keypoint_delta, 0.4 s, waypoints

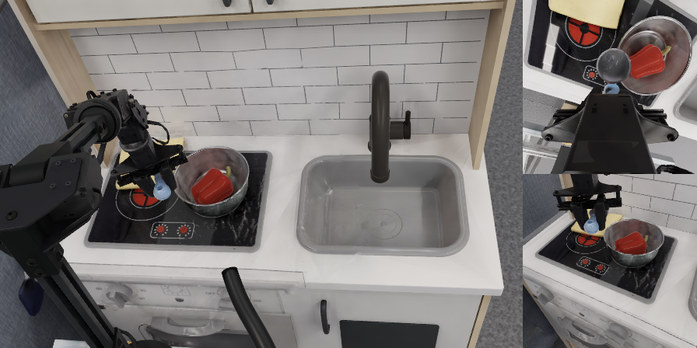R -236 625 518, 7 100 3, 96 -7 28, 22. Camera 794, -11 76 63, 99 15 0

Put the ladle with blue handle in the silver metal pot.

R529501543534496467493500467
